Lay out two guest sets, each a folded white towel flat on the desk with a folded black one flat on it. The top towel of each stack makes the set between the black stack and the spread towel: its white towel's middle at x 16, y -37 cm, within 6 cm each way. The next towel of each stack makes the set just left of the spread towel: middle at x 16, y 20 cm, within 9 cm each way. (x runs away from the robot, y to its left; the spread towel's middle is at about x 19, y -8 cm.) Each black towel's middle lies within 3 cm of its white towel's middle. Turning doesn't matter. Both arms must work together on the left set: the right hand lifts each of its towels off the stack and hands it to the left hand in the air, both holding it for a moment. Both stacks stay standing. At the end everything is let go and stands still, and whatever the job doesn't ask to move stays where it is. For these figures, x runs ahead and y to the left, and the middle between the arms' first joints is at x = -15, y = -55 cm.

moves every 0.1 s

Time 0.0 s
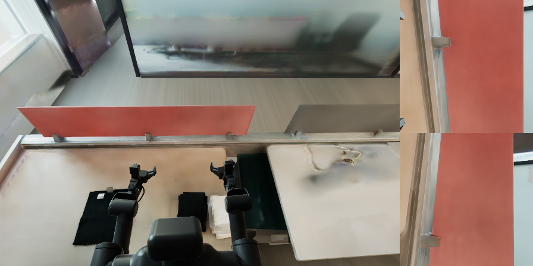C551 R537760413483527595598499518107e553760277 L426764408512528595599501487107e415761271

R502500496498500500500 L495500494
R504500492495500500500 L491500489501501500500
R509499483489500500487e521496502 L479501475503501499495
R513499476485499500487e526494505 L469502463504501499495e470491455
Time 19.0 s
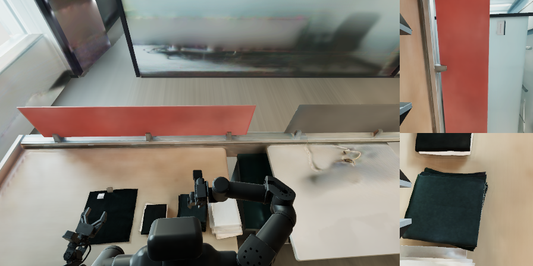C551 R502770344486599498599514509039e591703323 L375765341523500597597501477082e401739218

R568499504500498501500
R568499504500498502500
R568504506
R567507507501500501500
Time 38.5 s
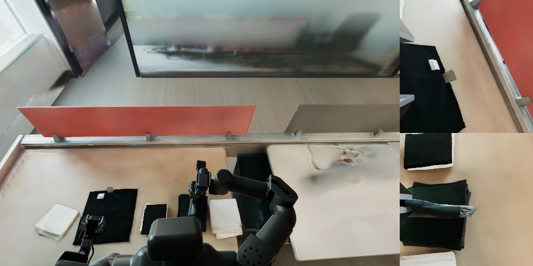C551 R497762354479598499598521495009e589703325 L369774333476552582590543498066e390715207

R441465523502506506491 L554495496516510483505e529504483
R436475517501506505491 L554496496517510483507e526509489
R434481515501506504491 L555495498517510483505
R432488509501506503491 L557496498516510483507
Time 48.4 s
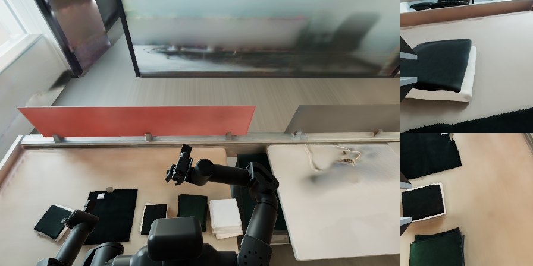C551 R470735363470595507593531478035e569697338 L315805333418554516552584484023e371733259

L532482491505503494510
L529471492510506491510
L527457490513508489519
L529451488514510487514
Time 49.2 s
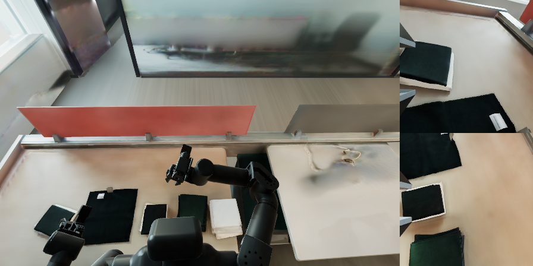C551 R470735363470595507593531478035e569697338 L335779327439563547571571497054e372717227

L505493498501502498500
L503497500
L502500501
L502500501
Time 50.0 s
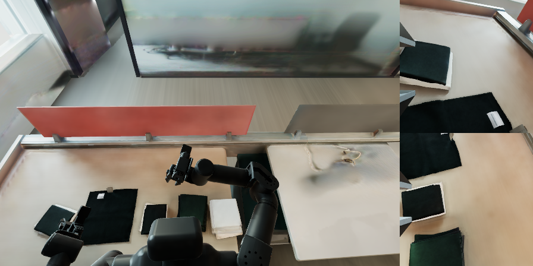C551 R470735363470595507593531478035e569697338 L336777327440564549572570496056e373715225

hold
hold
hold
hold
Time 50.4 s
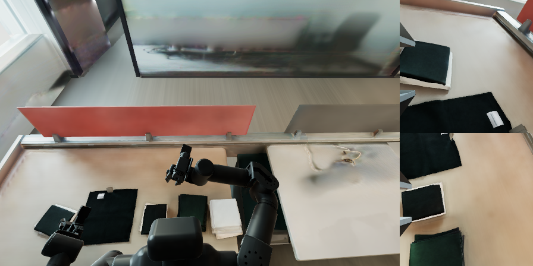C551 R470735363470595507593531478035e569697338 L336777327440564549572570496056e373715225

hold
hold
hold
hold
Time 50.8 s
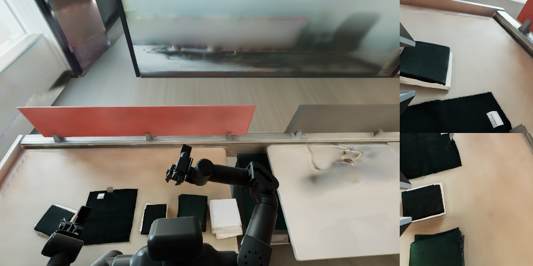C551 R470735363470595507593531478035e569697338 L336777327440564549572570496056e373715225

done
